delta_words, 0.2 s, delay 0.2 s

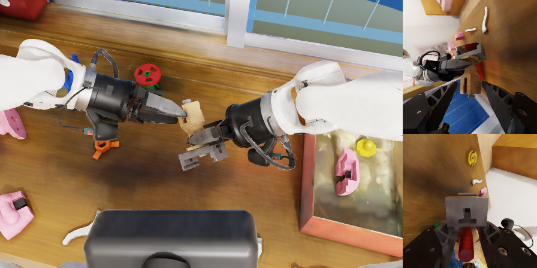R -11 632 349, -79 61 4, -54 -66 -53, 30. L -55 603 379, 89 45 -6, -41 86 30, 54. Camera 854, -1 87 49, 100 1 0

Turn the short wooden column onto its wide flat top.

R right 0 tipaway 0 close 30 L left 14 up 7 away 1 tipaway 0 close 1
